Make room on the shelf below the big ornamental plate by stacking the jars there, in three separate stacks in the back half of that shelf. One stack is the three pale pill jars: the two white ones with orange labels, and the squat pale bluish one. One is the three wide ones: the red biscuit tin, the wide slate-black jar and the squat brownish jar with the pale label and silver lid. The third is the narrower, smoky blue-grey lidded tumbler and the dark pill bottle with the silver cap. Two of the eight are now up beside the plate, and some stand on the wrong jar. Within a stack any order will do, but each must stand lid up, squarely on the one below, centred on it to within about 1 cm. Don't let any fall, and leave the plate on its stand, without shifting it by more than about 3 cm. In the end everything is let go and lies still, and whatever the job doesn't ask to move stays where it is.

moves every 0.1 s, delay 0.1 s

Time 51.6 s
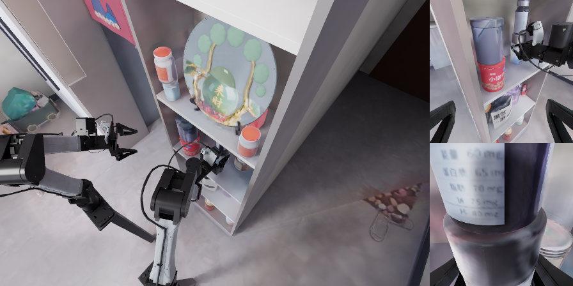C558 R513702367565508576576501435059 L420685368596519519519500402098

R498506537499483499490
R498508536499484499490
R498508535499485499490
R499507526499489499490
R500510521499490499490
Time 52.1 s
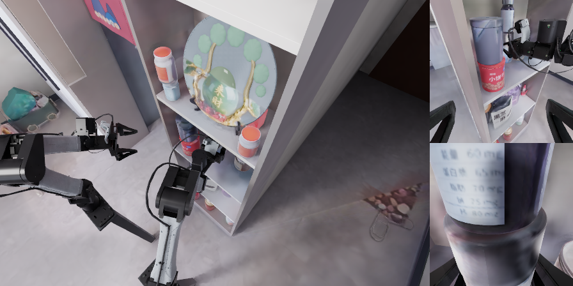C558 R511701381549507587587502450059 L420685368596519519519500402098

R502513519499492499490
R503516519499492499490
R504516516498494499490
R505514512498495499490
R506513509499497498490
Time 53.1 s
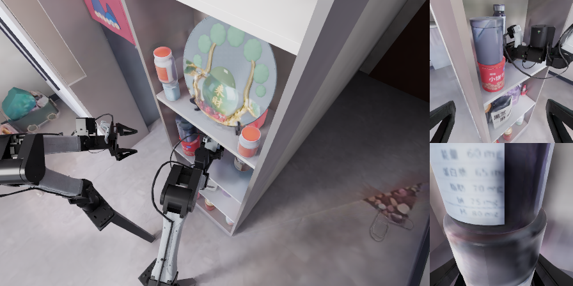C558 R508706387539508592592502460059 L420685368596519519519500402098

R508505506
R509504505
R509505505
R509506504
R507506503
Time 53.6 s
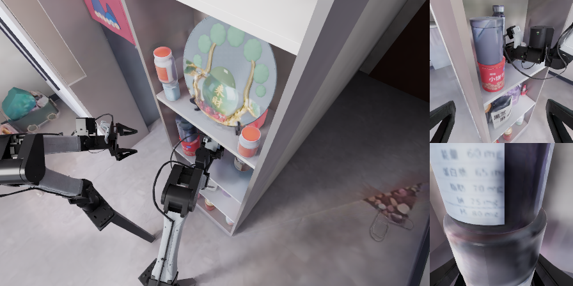C558 R509706388538507592592502461059 L420685368596519519519500402098

R504505501
R501502501
R499499501
R499499501
hold
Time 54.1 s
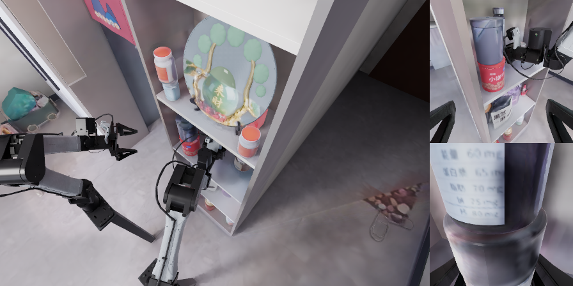C558 R510708389538507592592501462059 L420685368596519519519500402098

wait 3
R500506500
R500512500
R500512500499501500524
R500508500499501500524
R500505499499501500515
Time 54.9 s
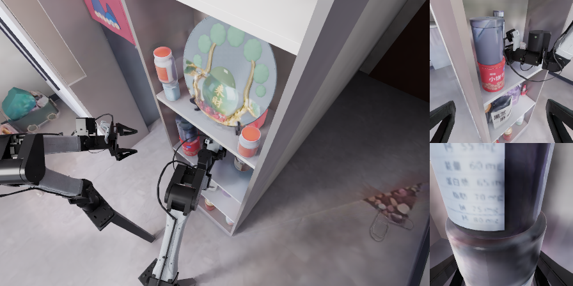C558 R510709390538505592592502462074 L420685368596519519519500402098

R499512496496500501500
R499515496495500501500
R499515495495500501500
R492506487496501501500
R485495478497501501500
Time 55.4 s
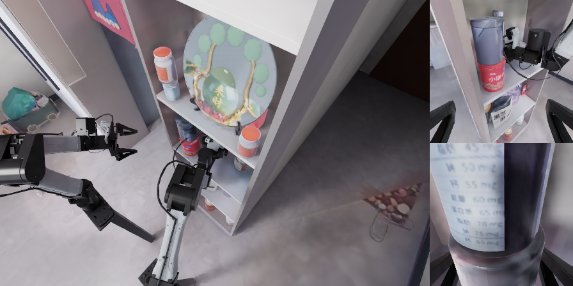C558 R510707390538503592592502462082 L420685368596519519519500402098

R478492468
R474478467502503499500
R475476474504503499500
R475484473502504500506
R475490468501506501506
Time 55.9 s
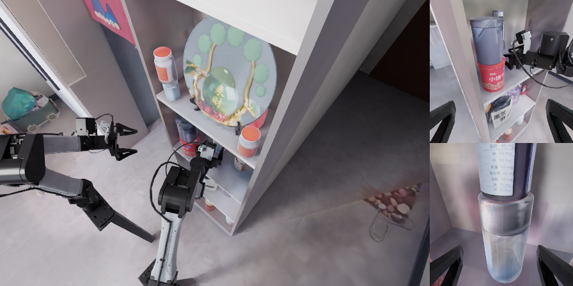C558 R503709378539506592592501461084 L420685368596519519519500402098

R474490464501507501500
R470487467502508501506
R468487469502508501506
R472487473502508501500
R471492482502509501506
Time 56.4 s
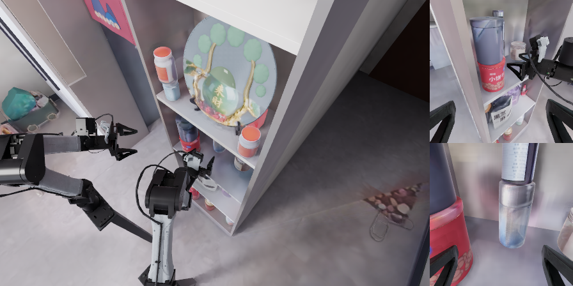C558 R490709366543507590590499457093 L420685368596519519519500402098

R469497489503509502506
R465500492503509502500
R463502496503509501500
R466503499504510501500
R471504499503510501500
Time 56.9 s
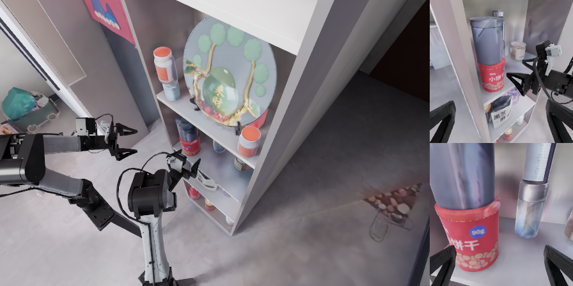C558 R474708364548504588588499452098 L420685368596519519519500402098

R482504497502508501500
R487504497502507500500
R489505499501506500500
R486505500501505500500
R485503500501504499500
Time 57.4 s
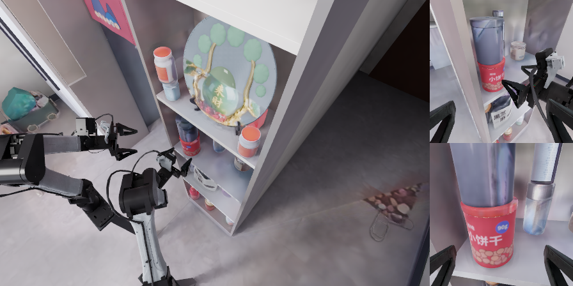C558 R465708366553500585585501447098 L420685368596519519519500402098

R489504499500503499500
R495506500
R499506502
R499506505
R500507506499502499500
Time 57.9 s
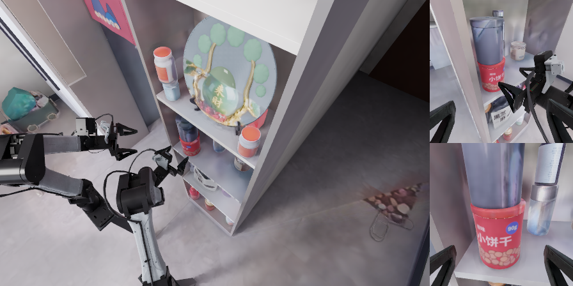C558 R462707367555498584584502446098 L420685368596519519519500402098

R501508505
R502508502
R501507499
R501506498
R501506498
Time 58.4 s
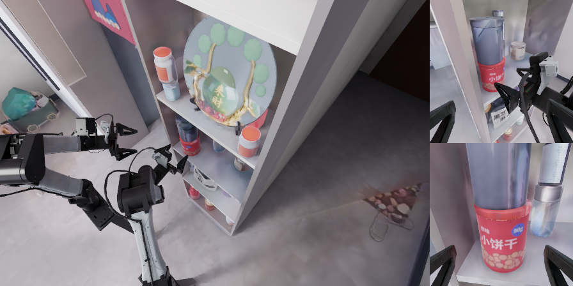C558 R462708370555497584584502446098 L420685368596519519519500402098

R501506498
R501506498
R501505498
R501504499
R500502499
hold
